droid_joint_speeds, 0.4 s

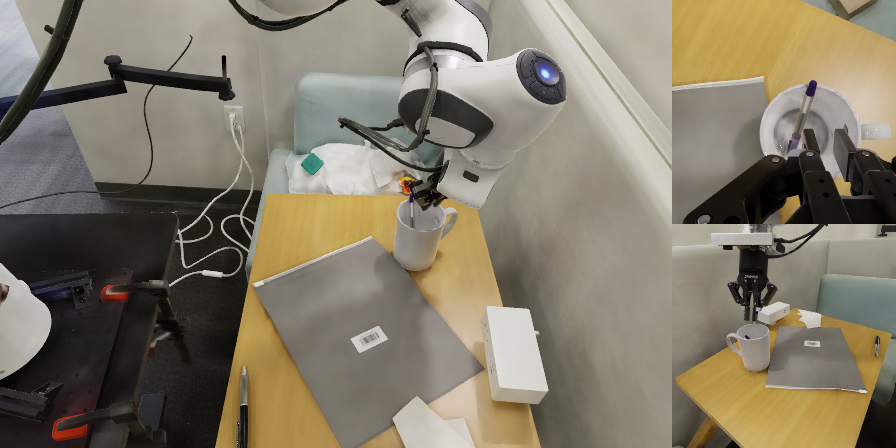R joints 22 43 -15 -90 42 123 55, 647 212 162, -14 42 -90, 95 31 0, 19. Camera 435 -380 713, 5 70 -71, 100 -8 0

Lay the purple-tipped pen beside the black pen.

[0.01, 0.12, 0.04, 0.04, 0.01, 0.04, -0.10, 0.78]
